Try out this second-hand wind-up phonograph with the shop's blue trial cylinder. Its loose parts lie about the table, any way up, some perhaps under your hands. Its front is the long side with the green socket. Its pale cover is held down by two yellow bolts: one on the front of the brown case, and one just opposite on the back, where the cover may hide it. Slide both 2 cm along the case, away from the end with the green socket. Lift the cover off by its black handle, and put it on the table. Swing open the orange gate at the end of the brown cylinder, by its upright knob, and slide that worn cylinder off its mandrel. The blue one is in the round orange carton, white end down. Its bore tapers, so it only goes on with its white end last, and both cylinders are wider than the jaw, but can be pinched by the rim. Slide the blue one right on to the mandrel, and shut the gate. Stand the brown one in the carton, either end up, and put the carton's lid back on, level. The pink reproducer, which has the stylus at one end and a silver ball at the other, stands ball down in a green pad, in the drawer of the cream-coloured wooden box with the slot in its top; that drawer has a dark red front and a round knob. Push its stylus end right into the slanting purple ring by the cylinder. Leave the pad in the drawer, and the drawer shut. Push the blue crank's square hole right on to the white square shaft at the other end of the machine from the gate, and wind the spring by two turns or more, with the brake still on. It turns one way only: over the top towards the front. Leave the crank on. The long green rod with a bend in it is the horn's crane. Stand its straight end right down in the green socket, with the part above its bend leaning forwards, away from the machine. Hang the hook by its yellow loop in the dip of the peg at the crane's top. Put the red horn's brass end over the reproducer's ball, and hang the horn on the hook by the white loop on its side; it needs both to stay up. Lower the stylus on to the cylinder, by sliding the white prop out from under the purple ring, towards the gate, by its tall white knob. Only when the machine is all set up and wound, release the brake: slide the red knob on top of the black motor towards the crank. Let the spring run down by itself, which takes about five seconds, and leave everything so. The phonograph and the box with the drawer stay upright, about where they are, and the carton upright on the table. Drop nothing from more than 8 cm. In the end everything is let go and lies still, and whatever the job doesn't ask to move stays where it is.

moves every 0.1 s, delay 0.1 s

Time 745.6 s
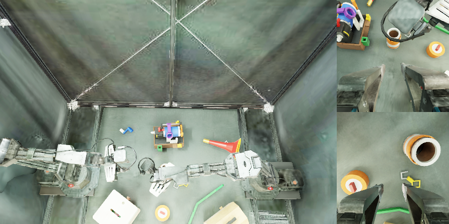C563 R502778289504600501443503418030 L462753307564576508486502599025

R489510478500495501500
R488512476500494501500
R492508481500495501500
R493506485500496501500
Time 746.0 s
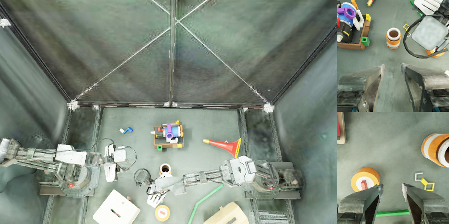C563 R498783280503600501449502414030 L462753307564576508486502599025

R493505489500496501500
R494505491500497501500
R495504491500497501500
R496503493
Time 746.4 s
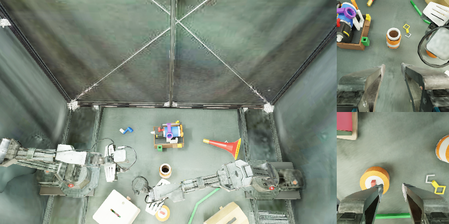C563 R496785274501600501453501412030 L462753307564576508486502599025

R497502496500498500500
R497501498500498500500
R497501499
R497500499500498501500
